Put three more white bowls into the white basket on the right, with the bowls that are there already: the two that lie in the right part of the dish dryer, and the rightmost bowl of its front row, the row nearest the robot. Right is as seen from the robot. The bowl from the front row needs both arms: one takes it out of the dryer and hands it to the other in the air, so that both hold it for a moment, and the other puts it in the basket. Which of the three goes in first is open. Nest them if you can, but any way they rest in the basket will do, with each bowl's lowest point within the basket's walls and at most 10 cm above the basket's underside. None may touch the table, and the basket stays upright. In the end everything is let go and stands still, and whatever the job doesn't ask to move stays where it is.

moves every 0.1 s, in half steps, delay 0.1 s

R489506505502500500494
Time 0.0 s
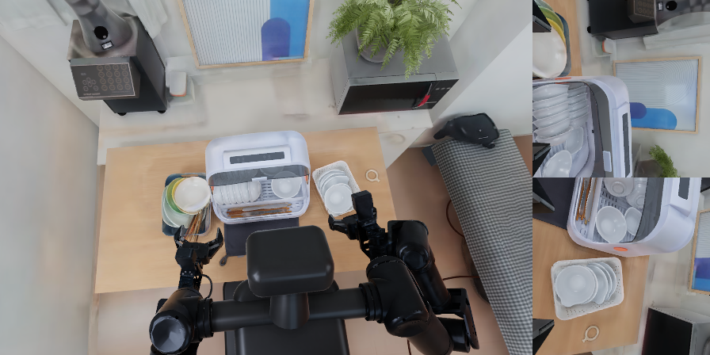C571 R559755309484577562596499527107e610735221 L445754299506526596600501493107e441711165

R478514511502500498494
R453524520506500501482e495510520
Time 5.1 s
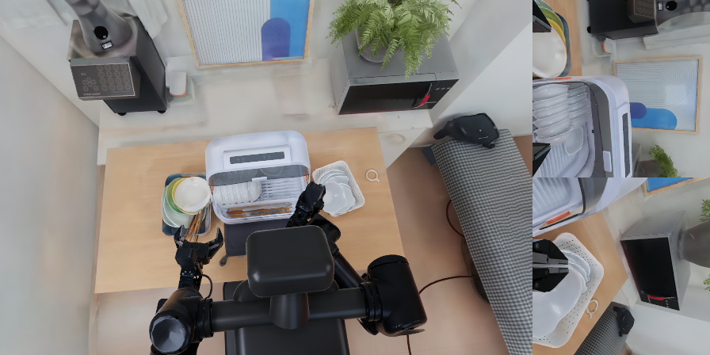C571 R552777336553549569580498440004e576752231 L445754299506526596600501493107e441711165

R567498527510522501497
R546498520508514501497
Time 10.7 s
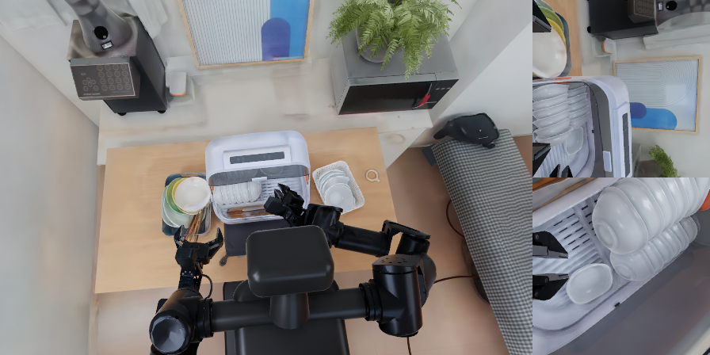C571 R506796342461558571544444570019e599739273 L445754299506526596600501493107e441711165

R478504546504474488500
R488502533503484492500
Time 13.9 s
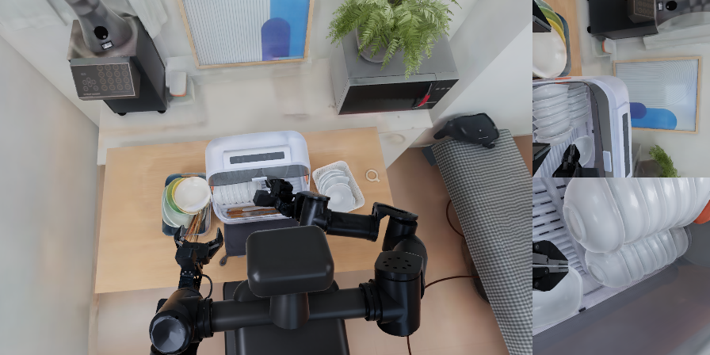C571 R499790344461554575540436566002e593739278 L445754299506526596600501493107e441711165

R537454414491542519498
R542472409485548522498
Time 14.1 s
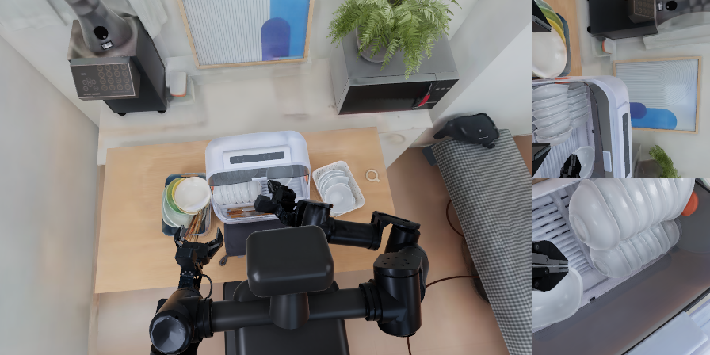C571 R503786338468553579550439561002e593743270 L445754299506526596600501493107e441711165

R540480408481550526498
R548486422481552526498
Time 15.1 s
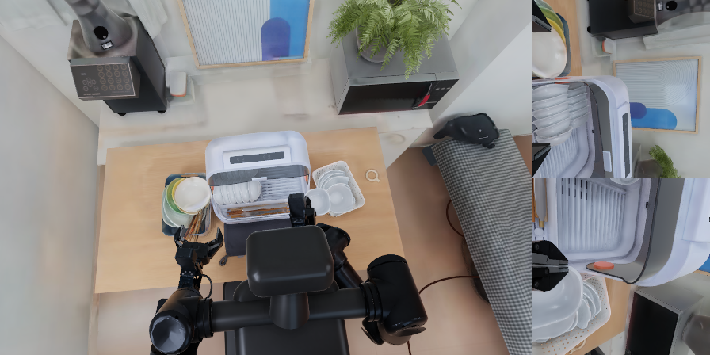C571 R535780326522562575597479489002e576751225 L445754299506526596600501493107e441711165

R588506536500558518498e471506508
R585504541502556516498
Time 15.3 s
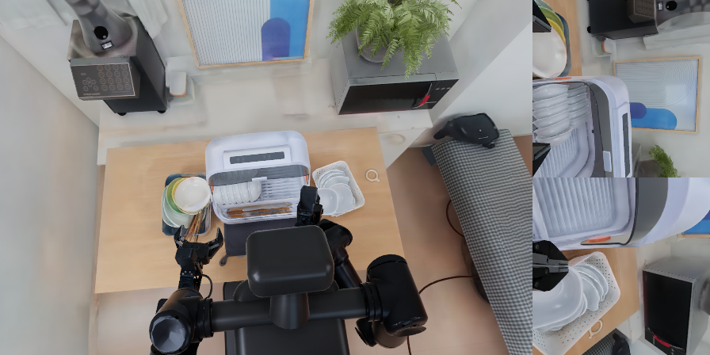C571 R546781330535565568592487464002e571751225 L445754299506526596600501493107e441711165

R585502543502556516498
R570504535500548516498e475508535
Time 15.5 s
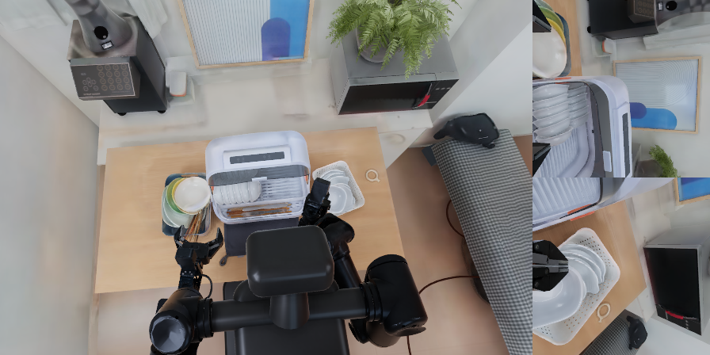C571 R553782333543567560585492447002e567752227 L445754299506526596600501493107e441711165

R562500532502542512498e497508542
R547498528503528506498
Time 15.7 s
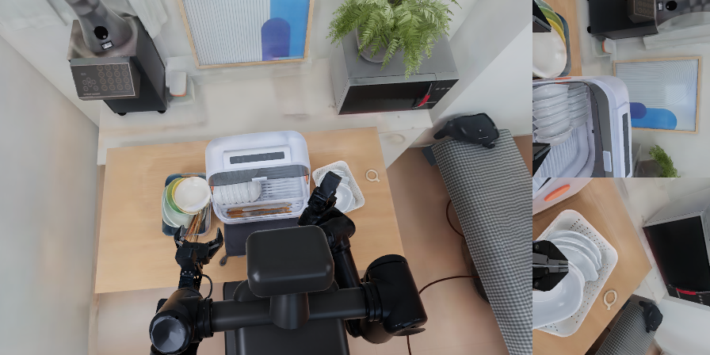C571 R559782336549569554577496436002e566753230 L445754299506526596600501493107e441711165

R530498518501518504498
R513500508500510502498e510502515
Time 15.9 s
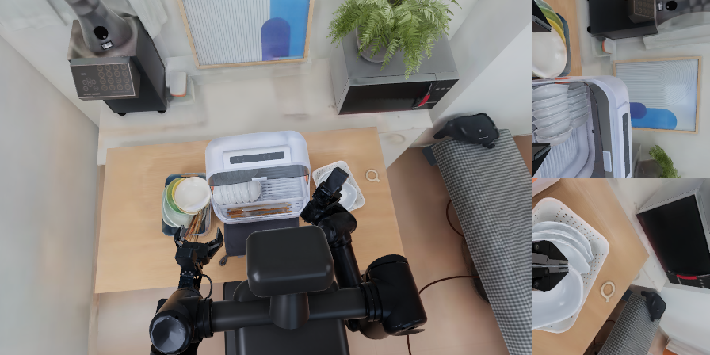C571 R561782337550569552573497432002e566753232 L445754299506526596600501493107e441711165

R505500505e517502510
R503498504
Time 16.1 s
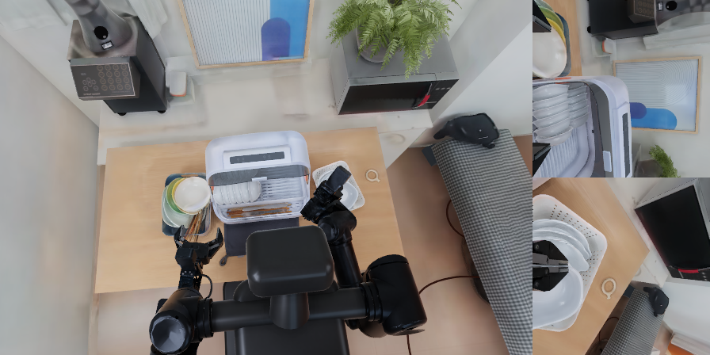C571 R562782338551569551573497431002e567753233 L445754299506526596600501493107e441711165

hold
hold
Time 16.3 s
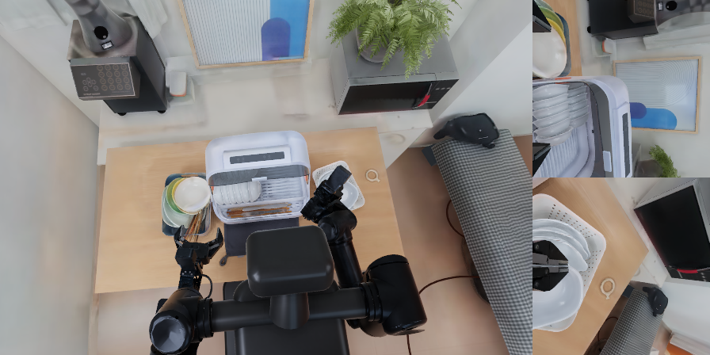C571 R562782338551569551573497432002e567753233 L445754299506526596600501493107e441712165

hold
R500514502500498500498 L509510509497502496492
R498530504500496500498 L516518516493506491492
R500556502500492500498 L534530535486512484474e437544538
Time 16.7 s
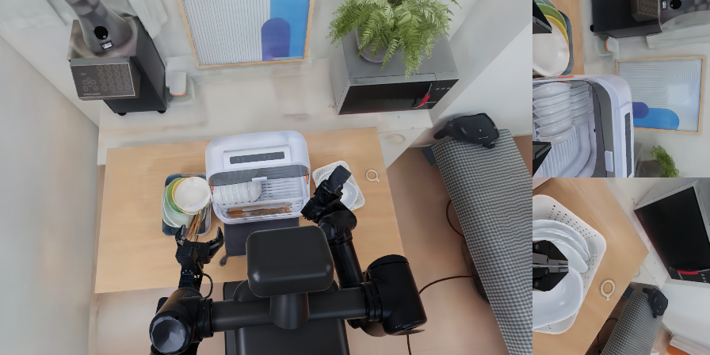C571 R561786339549569553574498433002e568753233 L448758301510531595599494491097e437715168

R500576502500490500498e548496500 L544544548480516479478e424564559
R502576496498494498498e550496506 L562552565479522475460
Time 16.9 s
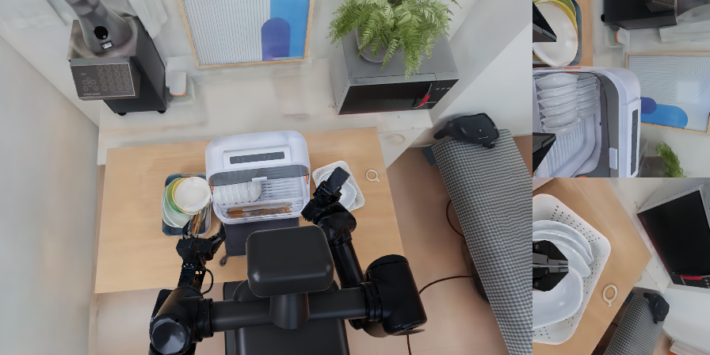C571 R561793339548569554576499435002e573753233 L454763306519538590598484486077e432722174

R502564500498494498498 L567568575474522470469
R498544502 L568568581474522470460
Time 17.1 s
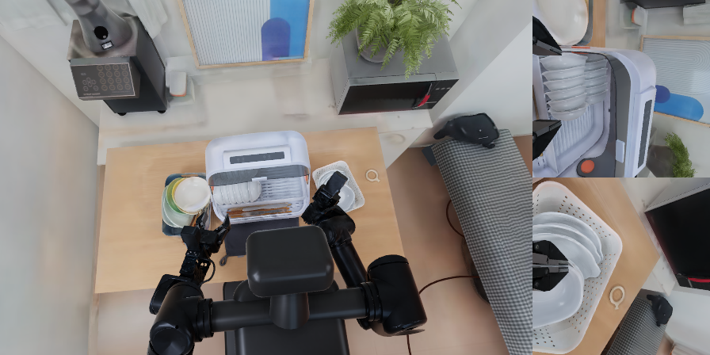C571 R561799339547569555577498436002e575753233 L461772312532545584594471480052e430733185

R500530500 L566564585474522470470
R500514500500500498514e525498513 L557556576481516475475e491568618
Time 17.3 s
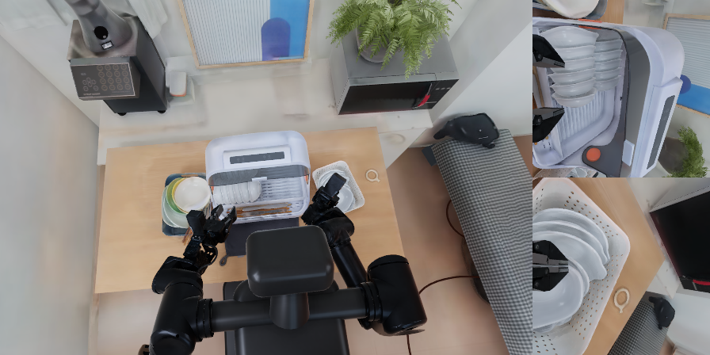C571 R561802339547569555577498437002e575753234 L467778318541549577589461477033e429740194

R500504500500500500512e530498516 L546546568488510482487e495546598
R501498504500498498509 L533538543489508491494
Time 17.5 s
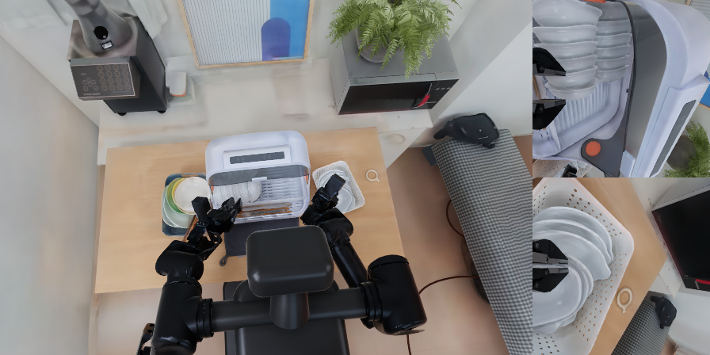C571 R561802339547569555577498437012e577752235 L472782324547549573585454476022e429745204

L522524529495506495500
L512510516
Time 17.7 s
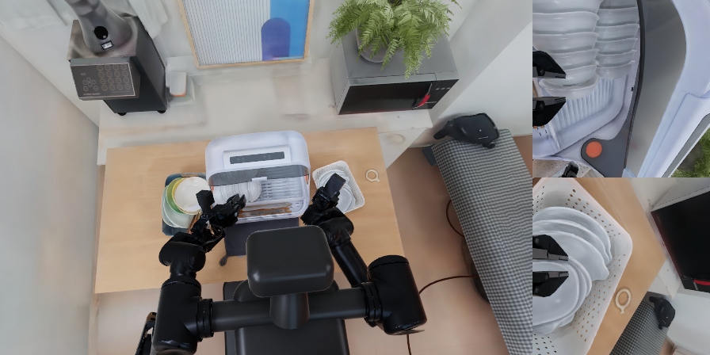C571 R561802339547569555577498437013e578752236 L474785328550550571584452475021e429747209

L503506504
hold
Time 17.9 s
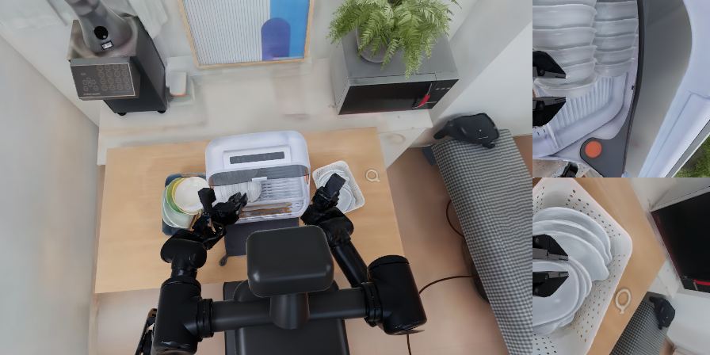C571 R561802339547569555577498437013e578752236 L475785328550550571584452475021e429747210

hold
hold
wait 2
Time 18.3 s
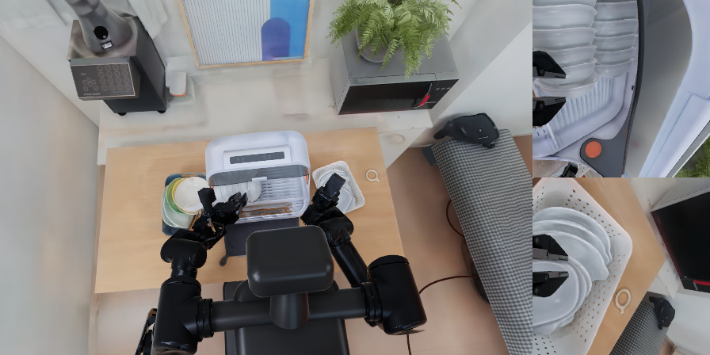C571 R561802339547569555577498437013e578752236 L474785328550550571584451475021e429747210

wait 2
R498486498 L509506505
R497470496 L519514512498500498500
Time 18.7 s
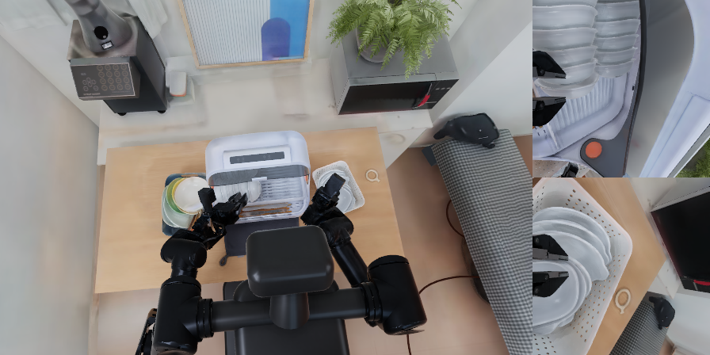C571 R561801339547569555577497437013e578752236 L475786328550550571584452475021e430748211

R485442488500492502500 L526518517
R476426481499484504500 L526518519
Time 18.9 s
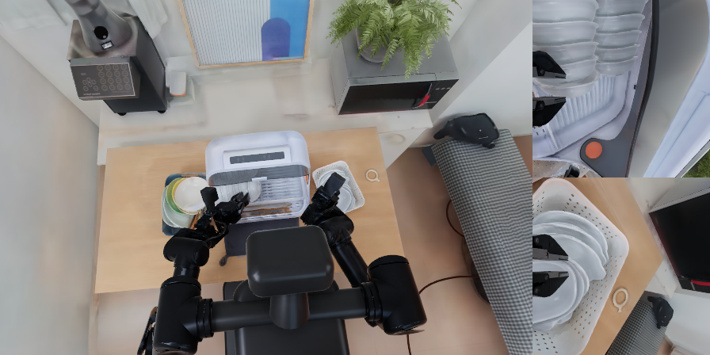C571 R560796338546570555579497439013e580752235 L478788330551550570583451475021e431749212

R461418471497468506505 L526514515e497504520
R449418461493454507505 L523510513e492502517
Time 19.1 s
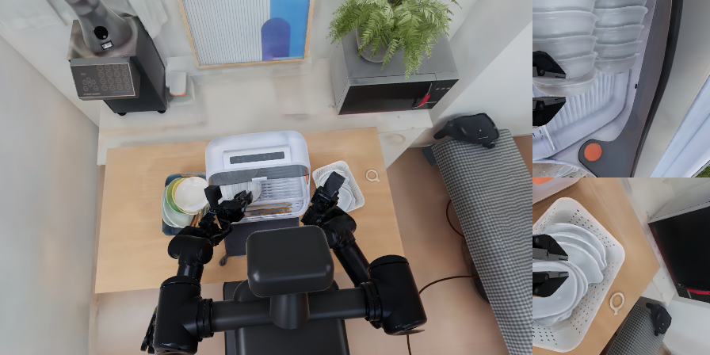C571 R555788335537572559585498448015e584751234 L481789332551549571583450476021e431749214

R451420461493448507505 L519512511
R454424466493444507500 L521510511
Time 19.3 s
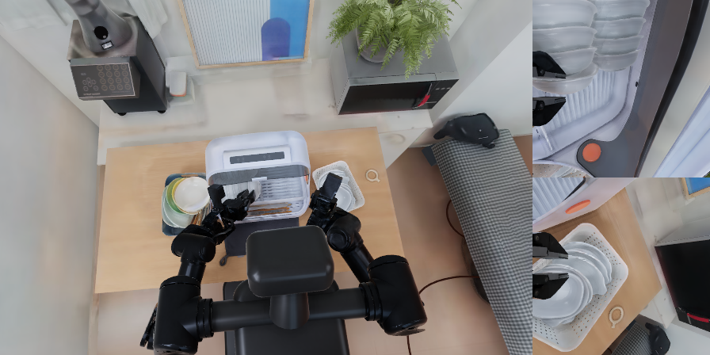C571 R548780331523575562594500466018e590749235 L482790333551550570583450475021e432750216

R467438476493444505500e542486518 L523510511
R475446487495444505500e542484532 L525508509
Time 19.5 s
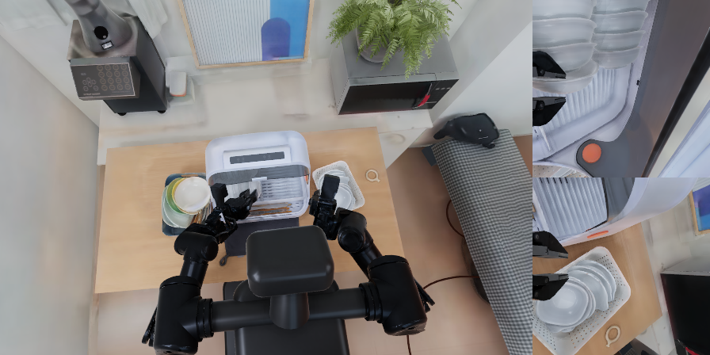C571 R542773326502579561600502494019e596747237 L485792334551550570583450475021e433751218

R483456492495446507500 L525506507500500498492e494500513
R492464499495446505500 L526504505500500498492e488500513
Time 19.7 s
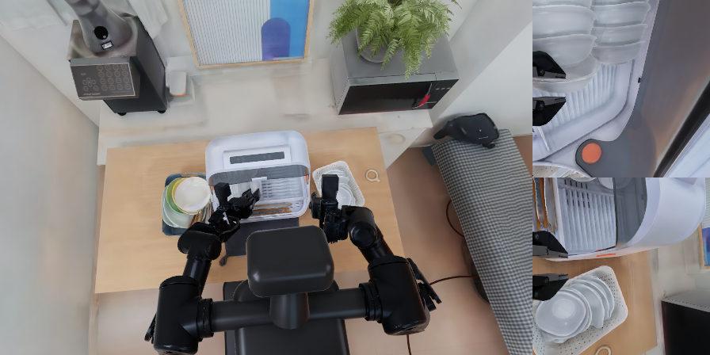C571 R540771324490580559599505510019e600745241 L488792335551549571583449476019e433751219

R496468501496444503500 L524504501500500502490
R496472501496444503500 L524500499500500502494
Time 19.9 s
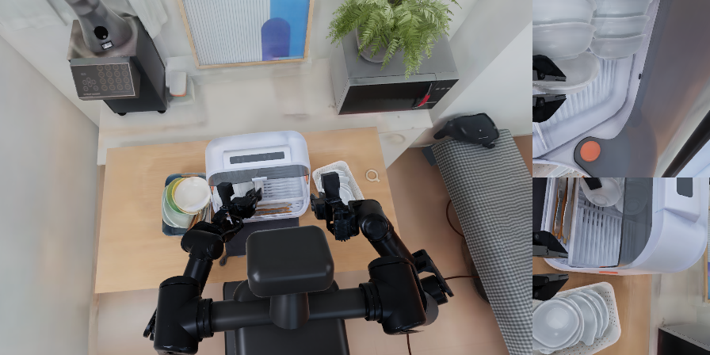C571 R538767323472582551593509536019e608740249 L490792335550550571583450476012e433751220

R496472501496446503500 L525496497500500500494
R496472501494446503500e553438575 L523494497
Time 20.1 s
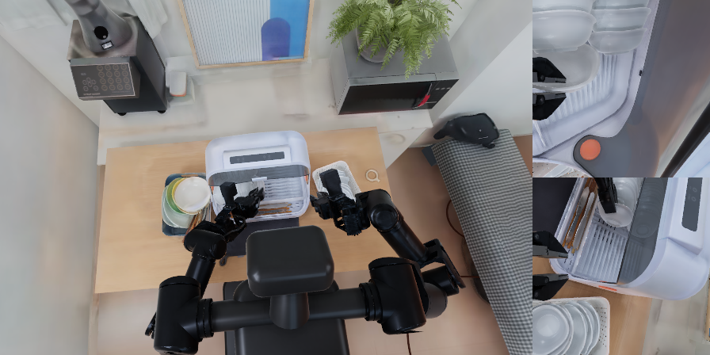C571 R536765321460582541583513554019e614735256 L492792335550550571583450476009e434751220

R494470503493444505500e543440576 L525488497500502498492e489498511
R496472501496444503500 L529484496500504498492e484498512
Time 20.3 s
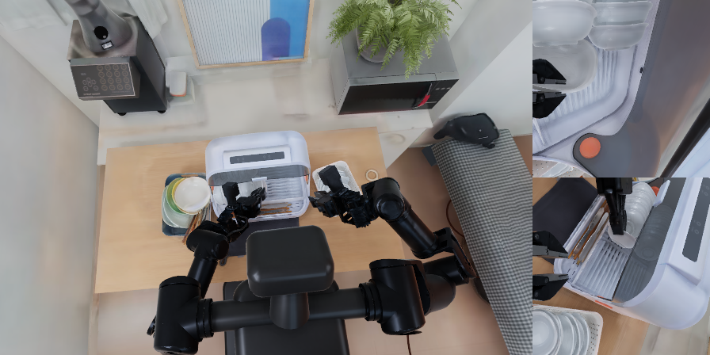C571 R535764320453583531572516567019e616731261 L494791335550549571583450476005e434751221

R492474501496452503500 L540474489501506496500
R488474502497460506500e518458547 L557460483501508492500
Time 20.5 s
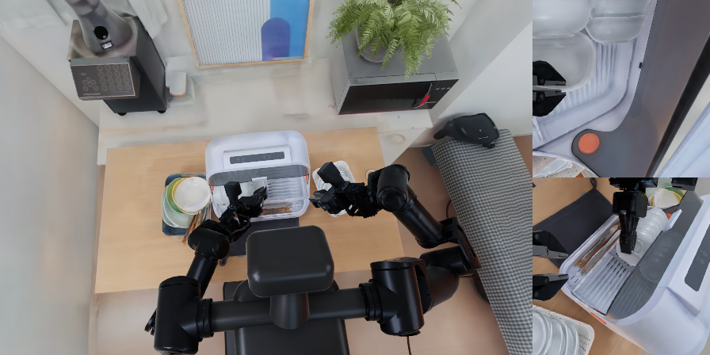C571 R534761320445582517555520581019e617727268 L498789334552549570582449474004e434752222

R490480503499472504500e534442533 L561436466511520506500
R500490498500482498500 L556412457522528519497e460490511
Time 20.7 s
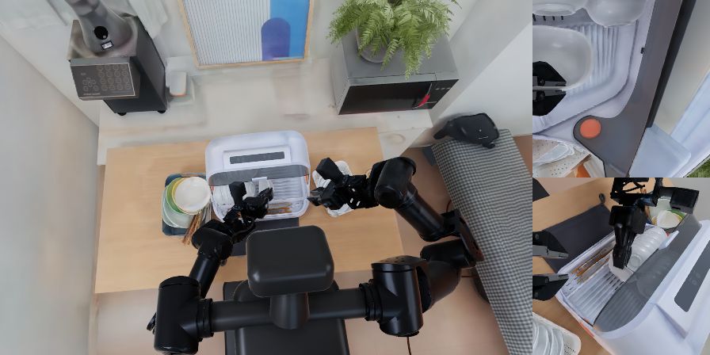C571 R534760320443582512549521585019e619724270 L503785331555548568581451469004e432751222

R498494498500490500500 L546408456527532528497e449486524
R498496500e519466509 L542418455530534532497
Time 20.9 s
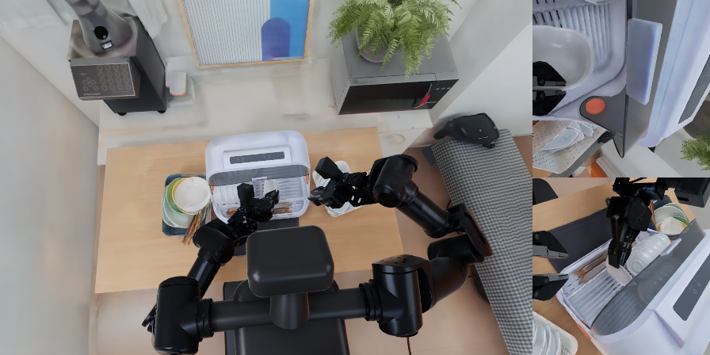C571 R533759320443581510546522586019e622719272 L508775326558549566582467453004e427750225

Re523462507 L536440458532536534497
R504502501 L533460460532538534497
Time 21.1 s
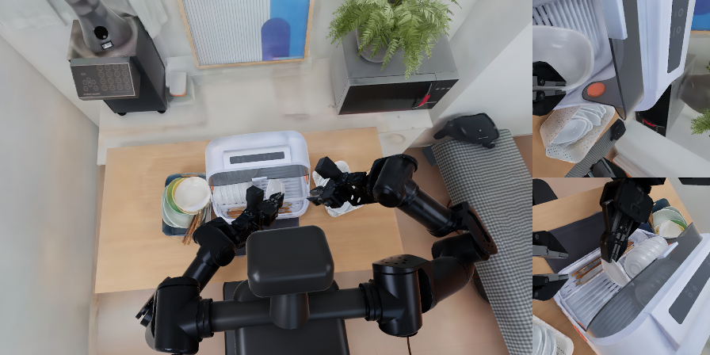C571 R533759320443581510545521587019e623717272 L511771322559549564579479443004e423749228

L527484465532538534497
Re513474506 L526496467532538534497
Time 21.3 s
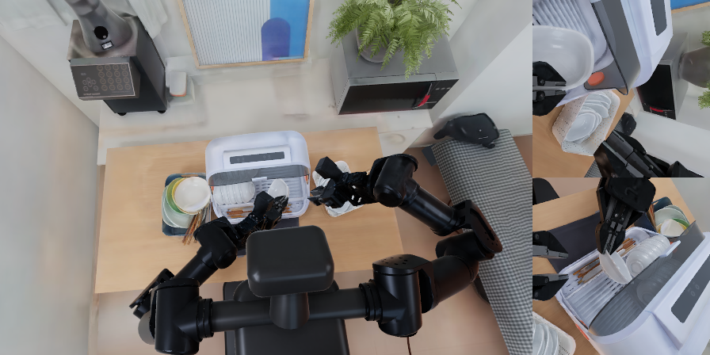C571 R534759320443582510545521587019e624715273 L513770319561550562573496431004e418746233

Re517466506 L524506469532538534497
R508502501 L524508469532540534497
